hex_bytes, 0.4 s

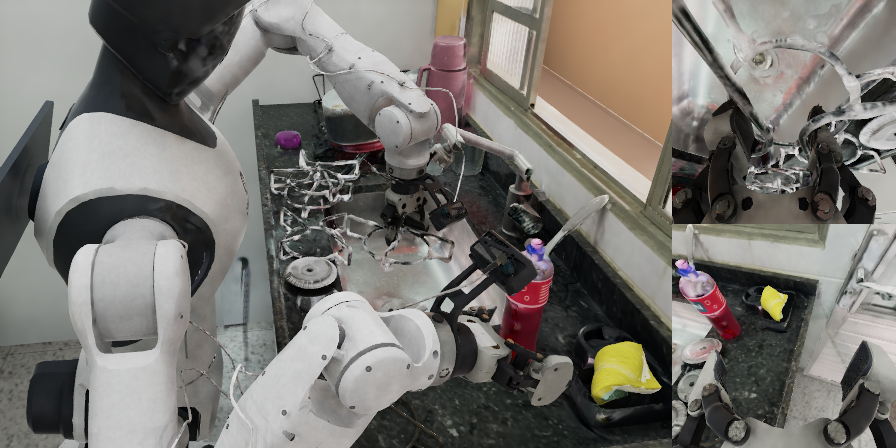R 229 486 526, 86 31 40, 43 -1 -90, 120. L 133 651 1015, 2 100 2, -77 3 -64, 53. Camera 906, 0 52 85, 100 0 0

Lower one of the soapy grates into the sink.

800800800800800800000A09787CCA827812809E5B
